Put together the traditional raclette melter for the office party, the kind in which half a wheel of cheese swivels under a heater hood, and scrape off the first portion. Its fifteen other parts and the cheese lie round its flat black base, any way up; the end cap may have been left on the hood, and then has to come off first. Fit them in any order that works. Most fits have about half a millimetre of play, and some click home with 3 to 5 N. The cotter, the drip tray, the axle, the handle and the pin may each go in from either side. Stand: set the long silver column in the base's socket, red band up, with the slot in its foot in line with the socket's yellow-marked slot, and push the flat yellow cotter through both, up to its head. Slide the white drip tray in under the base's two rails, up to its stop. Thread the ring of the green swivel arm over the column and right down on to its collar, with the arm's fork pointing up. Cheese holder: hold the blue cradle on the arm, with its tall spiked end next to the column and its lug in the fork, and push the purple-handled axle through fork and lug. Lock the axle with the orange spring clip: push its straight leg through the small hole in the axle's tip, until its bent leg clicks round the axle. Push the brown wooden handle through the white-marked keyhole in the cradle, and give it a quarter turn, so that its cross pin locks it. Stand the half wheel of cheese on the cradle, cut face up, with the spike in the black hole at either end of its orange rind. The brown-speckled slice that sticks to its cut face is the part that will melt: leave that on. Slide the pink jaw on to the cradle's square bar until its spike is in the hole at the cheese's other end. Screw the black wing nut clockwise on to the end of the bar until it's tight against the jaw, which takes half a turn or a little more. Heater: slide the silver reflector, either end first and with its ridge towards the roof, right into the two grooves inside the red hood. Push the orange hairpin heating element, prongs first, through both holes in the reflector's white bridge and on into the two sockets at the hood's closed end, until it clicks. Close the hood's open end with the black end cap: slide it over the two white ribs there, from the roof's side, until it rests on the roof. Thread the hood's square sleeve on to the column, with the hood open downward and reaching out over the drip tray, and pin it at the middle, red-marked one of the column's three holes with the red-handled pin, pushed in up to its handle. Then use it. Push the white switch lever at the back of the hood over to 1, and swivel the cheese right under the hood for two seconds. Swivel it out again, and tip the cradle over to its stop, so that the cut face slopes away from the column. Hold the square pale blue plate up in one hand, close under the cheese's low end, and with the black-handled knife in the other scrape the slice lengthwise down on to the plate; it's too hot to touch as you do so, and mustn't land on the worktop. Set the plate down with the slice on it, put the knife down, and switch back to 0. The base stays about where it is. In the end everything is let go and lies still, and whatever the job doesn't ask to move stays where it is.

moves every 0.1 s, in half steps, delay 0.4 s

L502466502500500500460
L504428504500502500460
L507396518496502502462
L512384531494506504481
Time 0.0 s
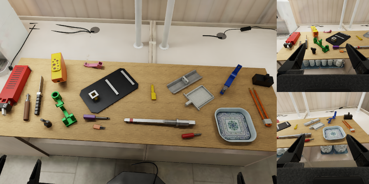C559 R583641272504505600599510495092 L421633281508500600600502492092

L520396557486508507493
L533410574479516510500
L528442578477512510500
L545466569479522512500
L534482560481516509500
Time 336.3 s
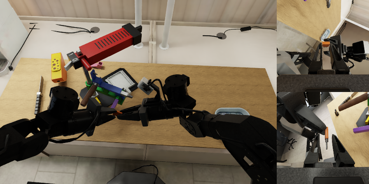C559 R486634314403523499514560578025 L483633315569559542533422554016

R500504502
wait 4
R500498502500500500475
R500498502500500500475
R500500500500500500489
R500500500500500502494
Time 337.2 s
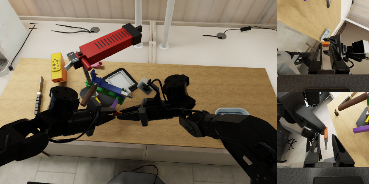C559 R486634314403524499514561578025 L483633315569559542533422554016

R500500500500500500494
R500498500500500500494
hold
hold
hold
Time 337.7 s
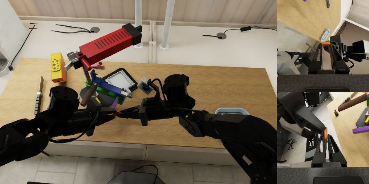C559 R486634314403523499514560578006 L483633315569559542533422554016

hold
L500500500500502500519
L500500500500502500519
L500500500500500500513
hold
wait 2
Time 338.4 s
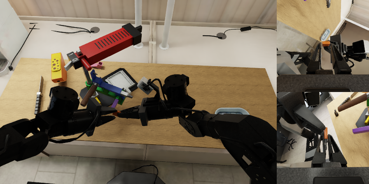C559 R486634314403523499514560579006 L483633315570559542533422554032

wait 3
L479482489
L458464479500502498500
L465468492497510488500
L481488509495518482500
L489510515493510490500
L489512513491510491500
L490506507489520485500
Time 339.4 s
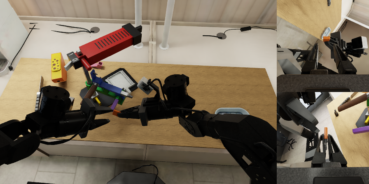C559 R486634314403523499514560579006 L479627311574556538533421552033

L487508515491514489500
L489508517491512489500
L491504511491516487500
L493506511493508492500
L495504508
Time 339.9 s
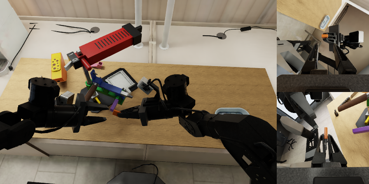C559 R486634314403523499514560579006 L477629313584549523532421553033

hold
hold
hold
hold
L516508499498500500500
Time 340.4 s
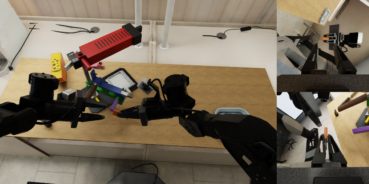C559 R486634314403523499514560579006 L476630315588545514531422554033

L528514498
L532520496496500500500
L520518497
L516514497
L516510501
L516512499
L514512499
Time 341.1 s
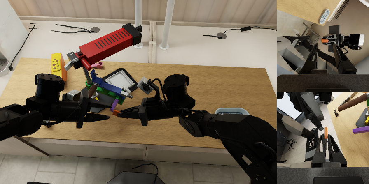C559 R486634314403523499514560579006 L480632315589544514530423556033

L514512501
L514512501
L512512499
L508508497
L504504500
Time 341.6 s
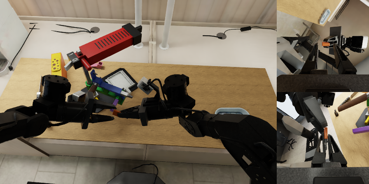C559 R486634314403523499514560579006 L483633315589544514530422556033

L502504500
L500504500
hold
hold
L500502500498500500475
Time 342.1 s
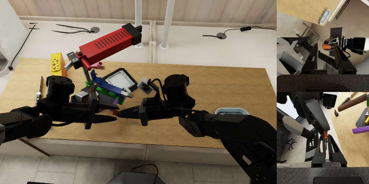C559 R486634314403523499514560579006 L485634315589544513530423556033

L500502500498500500475
L500502500500500500487
L500502500500500500493
L500500500500500500493
L500502498498500500493
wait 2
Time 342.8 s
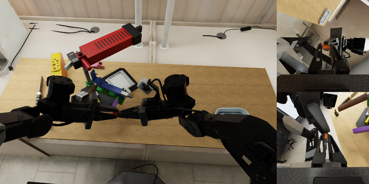C559 R486634314403523499514561578006 L485634316589544513530423556016

hold
hold
R500500500500500500514
R500500500500500500512
R500500500500500500508
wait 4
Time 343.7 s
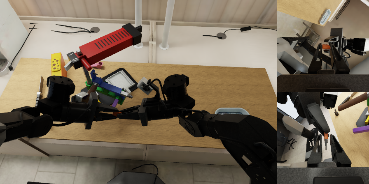C559 R486634314403524499514561578017 L485635315589544513530423556016

hold
R518496499
R536492499
R546488501
R546488503
R528494500 L491500515508498503490
R512498501 L482500527515494507490
L482490527516494505490
L487482521518498503490
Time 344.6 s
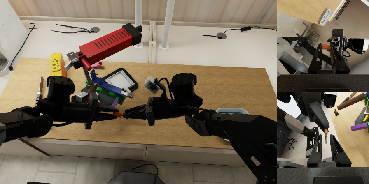C559 R491632314403523499513560579017 L485635315589544513530423557016

L491478517518500503490
L493478517518500505490
L493476519523500506490
L493474519525500506490
L497470518526502506490
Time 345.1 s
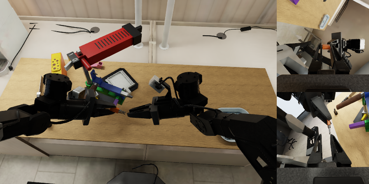C559 R494632314403523499514560579017 L482634319587546520533418547016

L501468520531506510490
L506468524531506512490
L508470526527506512490
L512472525525506512490
L516474529525506512490
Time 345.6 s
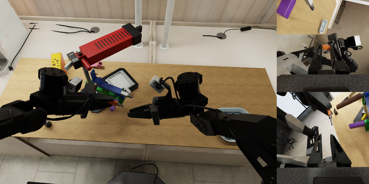C559 R494632314403523499514560578017 L481628324584547529540412525016

L520484533523506516490
L521490539521504519490
L523494542522504523490
L523496546524506526490
L525496544522508529490
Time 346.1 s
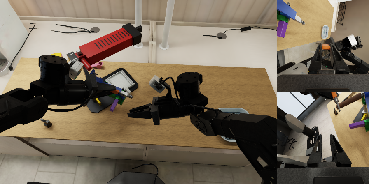C559 R494632314403523499514560578017 L483622330580549535551414504016

L523498544522506529490
L521500537520506527490
L518502531516506525490
L516506527512506523490
L512510527512506523490
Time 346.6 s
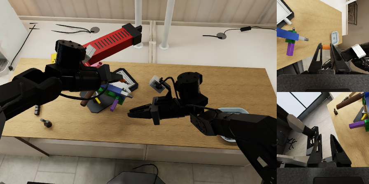C559 R494632314403523499514560578017 L488621341569558543569429485016

L508520524508504526490
L504526522506502528490
L503530520504504528490
L501530520504504528490
L499532518502504528490
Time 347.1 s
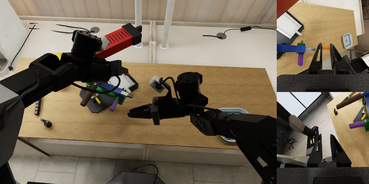C559 R494632314403523499514560578017 L490624349555568548583452473016

L499530514502504528490
L495530512502504528490
L495530510500506528490
L491532509498506528490
L490530507498504528490
